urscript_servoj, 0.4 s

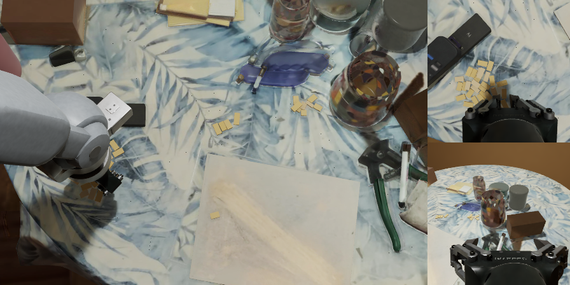R joints -121 72 70 136 20 -31 -37, 306 -330 186, 80 23 -56, 28 -96 1, 102. L joints 135 68 -43 -106 -128 21 -8, 363 219 21, 0 0 -100, -64 -77 0, 18. Camera 136 31 1041, 29 0 -96, 1 -100 0
servoj([-2.1054, 1.2586, 1.2304, 2.3723, 0.3568, -0.5464, -0.6414]) # right
rq_move(0) # right
servoj([2.3629, 1.1795, -0.7572, -1.8562, -2.2313, 0.3722, -0.1396]) # left
rq_move(210) # left

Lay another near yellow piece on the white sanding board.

servoj([2.3768, 1.1930, -0.7497, -1.8451, -2.2351, 0.3578, -0.1336]) # left
rq_move(211) # left
